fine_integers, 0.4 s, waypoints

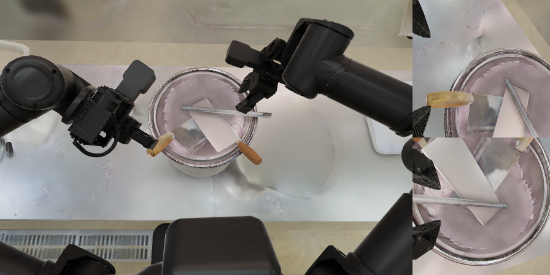R 497 -98 359, 7 31 -95, 98 -21 1, 49. L 375 193 419, 29 -2 -96, -54 -83 -15, 95. Camera 130 21 1055, 33 -2 -94, 1 -100 3
49650,-9760,35852,-22745,-18300,-3772,4922,37483,19260,41852,-29091,8853,-4352,9460

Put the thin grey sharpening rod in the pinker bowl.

50454,-16060,41194,-22916,-18206,-3781,9443,37476,19210,41886,-29216,8888,-4442,9460
